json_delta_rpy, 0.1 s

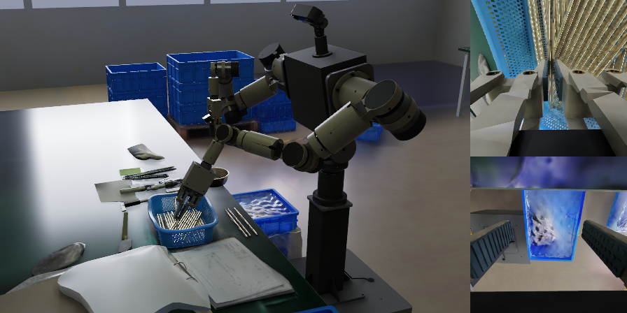R 282 -438 115, -1 4 -100, 2 -100 -4, 76. L 598 129 63, 52 0 -85, -84 17 -51, 7. Camera 967 1675 845, -32 -88 -34, -94 35 0

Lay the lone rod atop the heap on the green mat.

{"left": {"position": {"x": -18.8, "y": 0.8, "z": 8.7}, "rotation": {"roll": -0.5, "pitch": 2.4, "yaw": 2.0}, "grip": 0.02}}
